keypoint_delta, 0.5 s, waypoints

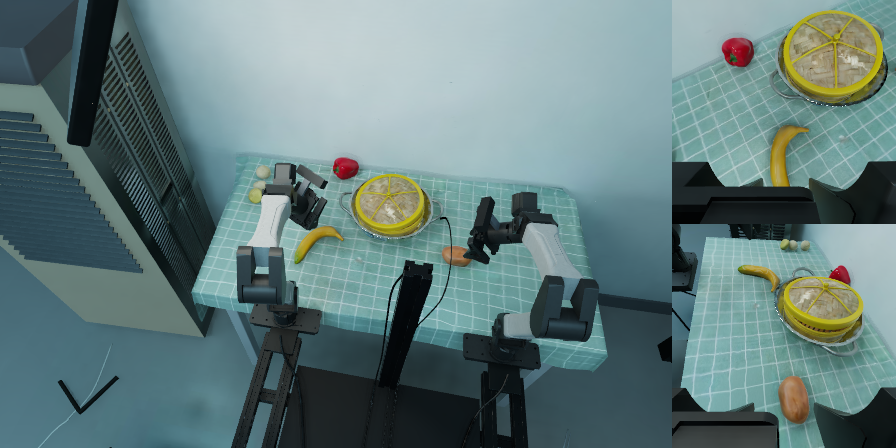R 371 1002 682, -67 64 38, 38 -14 91, 74. L -95 1004 772, 42 77 47, 74 0 -67, 55. Camera 1155, -1 80 60, 100 1 0

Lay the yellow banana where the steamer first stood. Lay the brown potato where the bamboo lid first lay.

R500500500498499500498499500 L500500500499499501506500496
